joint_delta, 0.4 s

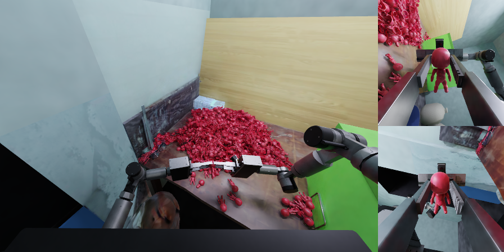R joints -16 83 -80 -65 -98 88 -93, 490 -122 211, 5 100 7, 21 6 -98, 29. L joints -91 -118 103 -93 -60 69 2, 489 -90 212, 19 -98 1, -22 -3 98, 29. Torso joints 577. Base. Camera 141 0 720, 78 0 -63, 1 -100 0

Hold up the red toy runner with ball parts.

R501503503499498499498471 L500497503503499502496528 B500500500
